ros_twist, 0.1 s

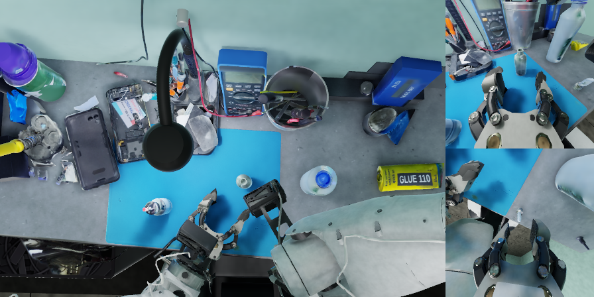R 203 -92 71, 1 0 -100, 50 -87 0, 44. L 273 34 47, 85 -52 -10, -52 -86 1, 63. Camera 290 1 890, 11 6 -99, 1 -100 -6

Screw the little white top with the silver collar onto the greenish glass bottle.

right_twist: {linear: {x: -0.006, y: -0.002, z: -0.091}, angular: {x: 0.00, y: 0.00, z: 0.00}}
right_gripper: {position: 0.043}
left_twist: {linear: {x: 0.080, y: -0.049, z: -0.018}, angular: {x: 0.00, y: 0.00, z: 0.00}}
left_gripper: {position: 0.062}
